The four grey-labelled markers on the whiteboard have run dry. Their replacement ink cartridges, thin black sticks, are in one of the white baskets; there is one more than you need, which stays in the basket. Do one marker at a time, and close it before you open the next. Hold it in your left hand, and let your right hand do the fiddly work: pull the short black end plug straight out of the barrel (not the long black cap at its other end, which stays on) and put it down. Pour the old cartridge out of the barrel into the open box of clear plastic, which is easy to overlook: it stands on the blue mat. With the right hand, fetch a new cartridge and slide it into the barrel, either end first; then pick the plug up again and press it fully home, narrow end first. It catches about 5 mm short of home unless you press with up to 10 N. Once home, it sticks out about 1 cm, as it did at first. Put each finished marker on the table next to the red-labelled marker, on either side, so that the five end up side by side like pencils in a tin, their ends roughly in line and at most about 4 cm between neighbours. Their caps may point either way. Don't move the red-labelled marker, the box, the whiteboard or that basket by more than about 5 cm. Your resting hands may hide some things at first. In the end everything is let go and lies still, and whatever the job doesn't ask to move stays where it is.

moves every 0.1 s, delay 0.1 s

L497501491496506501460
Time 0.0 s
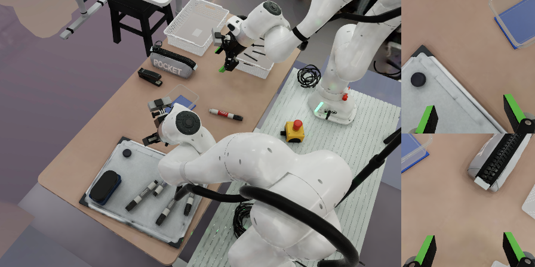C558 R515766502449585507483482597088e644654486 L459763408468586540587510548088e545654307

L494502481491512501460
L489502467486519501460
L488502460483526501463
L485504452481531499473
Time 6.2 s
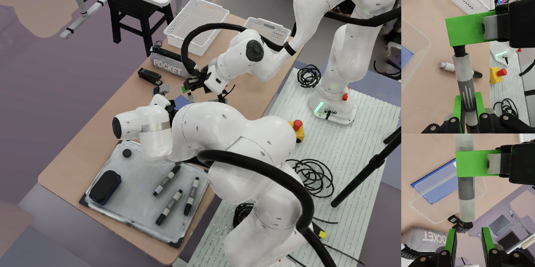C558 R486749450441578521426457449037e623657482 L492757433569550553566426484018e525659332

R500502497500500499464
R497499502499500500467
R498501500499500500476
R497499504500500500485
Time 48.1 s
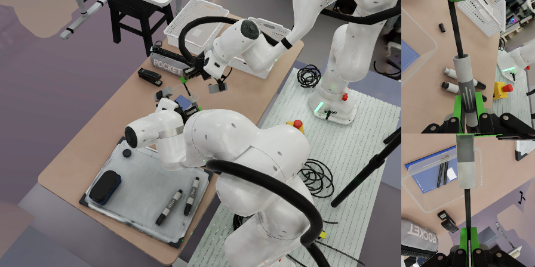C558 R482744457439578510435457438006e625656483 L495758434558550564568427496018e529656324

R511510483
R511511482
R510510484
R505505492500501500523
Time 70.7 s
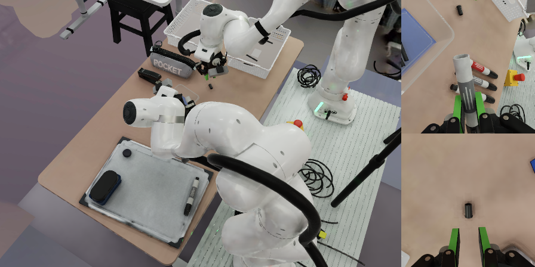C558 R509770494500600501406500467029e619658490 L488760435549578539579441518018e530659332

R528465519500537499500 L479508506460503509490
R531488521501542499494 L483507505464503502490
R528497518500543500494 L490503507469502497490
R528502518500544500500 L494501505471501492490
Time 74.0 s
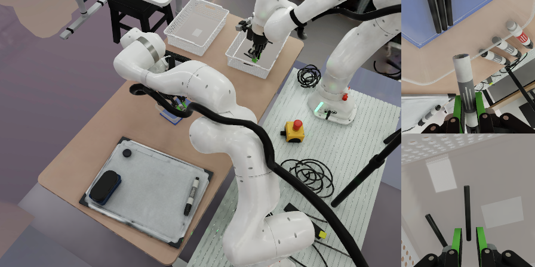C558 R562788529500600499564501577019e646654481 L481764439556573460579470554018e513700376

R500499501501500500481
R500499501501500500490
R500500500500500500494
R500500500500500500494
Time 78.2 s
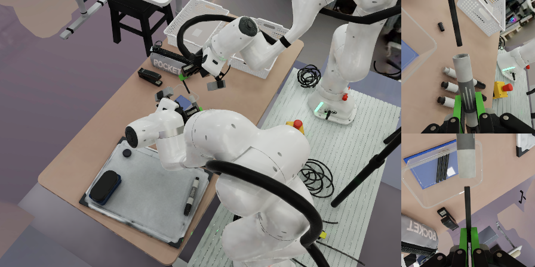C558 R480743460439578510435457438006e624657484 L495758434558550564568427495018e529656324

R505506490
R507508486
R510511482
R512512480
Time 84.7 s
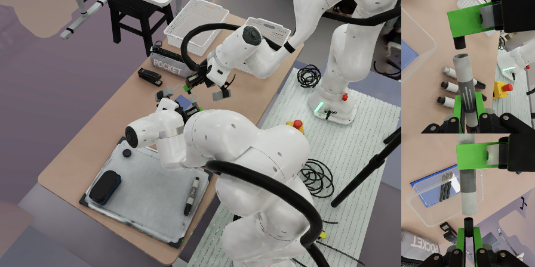C558 R484747453441580507434457438013e624657483 L495758434558550564568427495018e529656324

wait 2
R501502497499500500490
R501504495498500500490
R502505494
R503505494
R503503494
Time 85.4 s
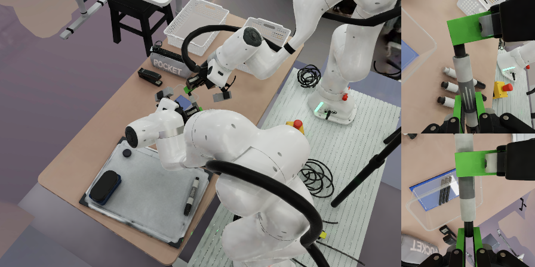C558 R485749450441581506434456439013e624657483 L495758434558550564568427495018e529656324

R503504494
R503503495
R504504493
R503503494
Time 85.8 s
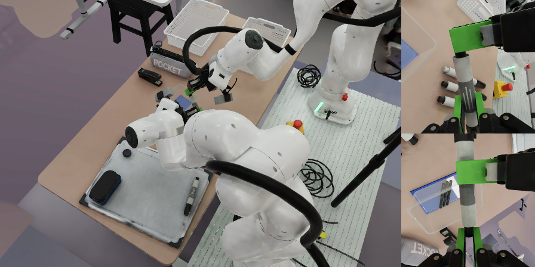C558 R486750449441580506434456439013e624657482 L495758434559550564568427496018e529656324

R502502495 L499498502
R501501498 L499499502
R500500500
hold
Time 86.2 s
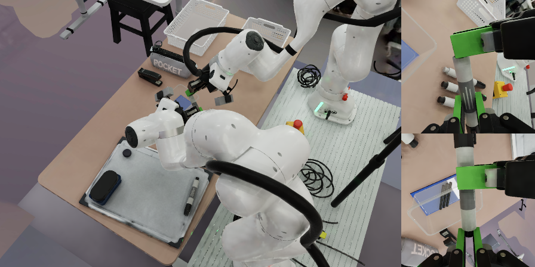C558 R486750448441580506434456439013e624657482 L495758434558550564568427495018e529656324

hold
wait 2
R500501499500500499524
R500500500500500499524
R500500499500500500523
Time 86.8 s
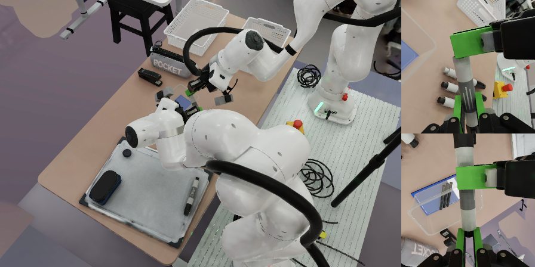C558 R486750448441581506434457439026e624657482 L495758434558550564568427495018e529656324

R499500501500500500514
R493493513500500500506
R487487524
R492483545 L505502496492497500490
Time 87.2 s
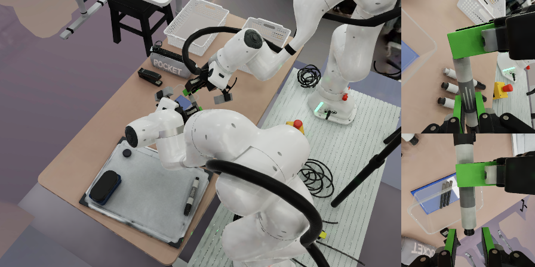C558 R483747453441581506434457439037e625656483 L495758434558550564568427496018e529656323

R503485555 L510504494485494501490
R514489560 L518503492476489503490
R517492556 L520504489472486503490
R511498529 L513503492481490504490
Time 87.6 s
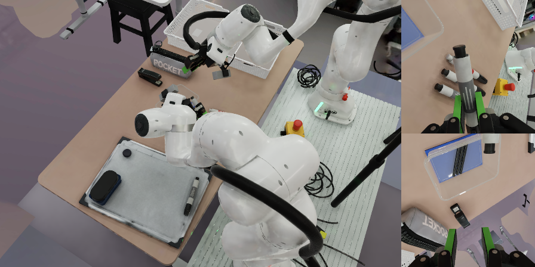C558 R486743477442581506434457439037e631655485 L501760431549570553567431528018e532655316

R507497519 L512504492483489504490
R503499504 L509507492485489503490
R505498517 L515505492481488506490
R504498510 L511502493484489504490
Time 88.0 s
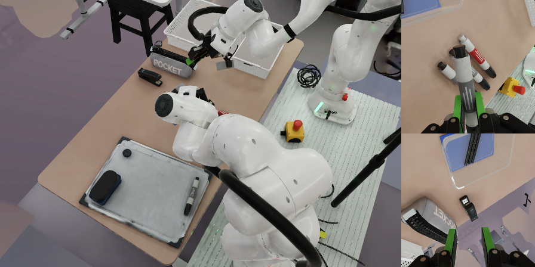C558 R488742483442581506434457439037e634655486 L506762429538583542563444553018e535654311

R503499505 L512508490481487508490
R501499498 L510507493486487506490
L514511492483485509490
L510508493487487506490
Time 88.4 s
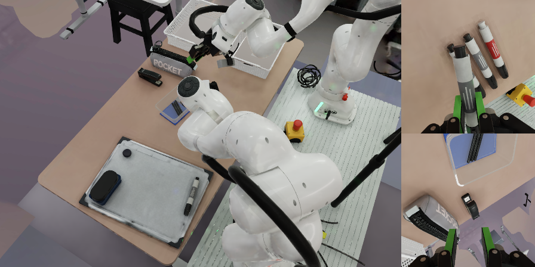C558 R489742484441581506434457439037e635654486 L513767425522595524554468578018e539654311

L512514491484484511490
L515520491481479513490
L515520491482482513490
L512513497488486510490
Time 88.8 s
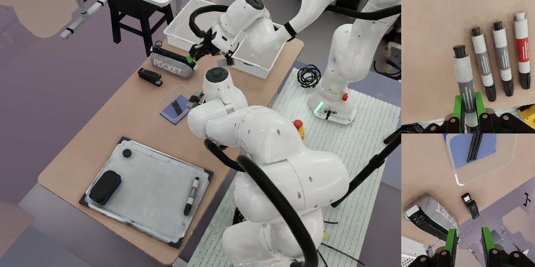C558 R489742484441581506434457439037e635654486 L519774422503600504535495594018e541654315

L500504498495493505490
L497500499
L498498500
hold
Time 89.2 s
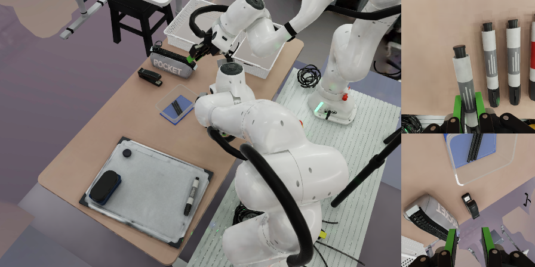C558 R489742484441581506434457439037e635654486 L519775421500600501531499595018e541654318

hold
hold
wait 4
L494512504
L488523508
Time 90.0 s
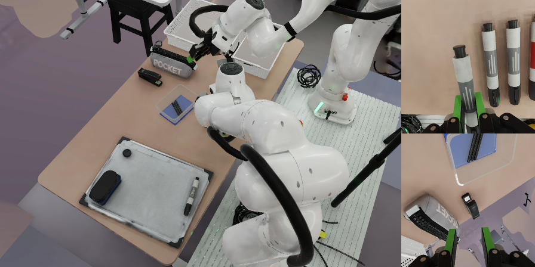C558 R489742484441581506434457439037e635654486 L518777422500600501531499595018e541655321

L489531509
L494528506
L499518503
L499515501
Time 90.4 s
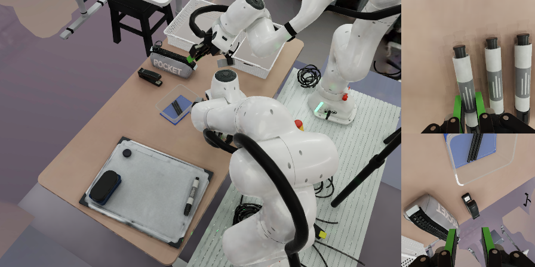C558 R489742484441581506434457439037e635654486 L516787424501600501531499595018e539656327

L499508501500500500514
L499503501500500500508
L499499501500500500508
hold
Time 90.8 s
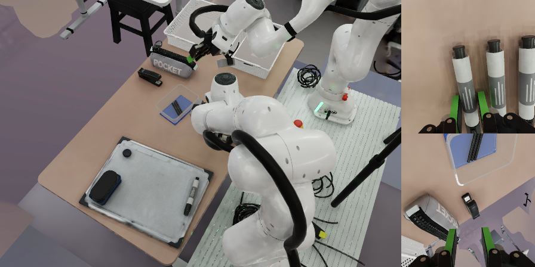C558 R489742484441581506434457439037e635654486 L516788424500600501531499595026e539656328

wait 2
L499486498
L498471496
L494452485500506500500
L490445475500511500500
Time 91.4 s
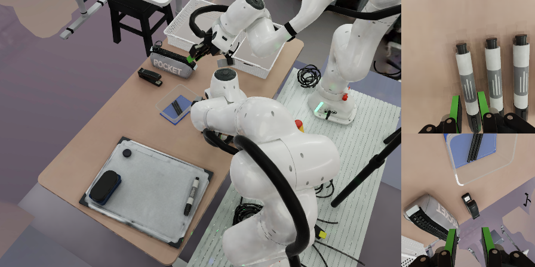C558 R489742484441581506434457439037e635654486 L514774420501600501537499593026e541655316

L481463454500526500512
L475483438500539501512
L472500430501543500510
L472499432501544500500
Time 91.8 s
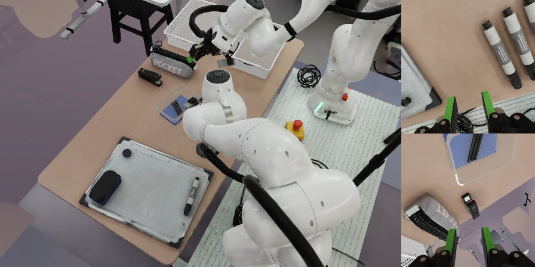C558 R489742484441581506434457439037e635654486 L505767399501600501576499565038e544655296

L473501433500545500500
L472506432500544500500
L474510437501541500500
L475513441501538500500
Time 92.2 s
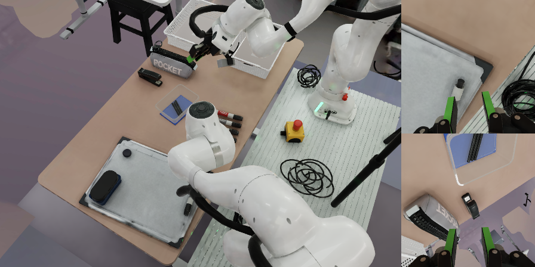C558 R489742484441581506434457439037e635654486 L493769369502600500600498497038e549663272

L481512457500528500500
L486509470500520500500
L494504488500510501500
L498501496
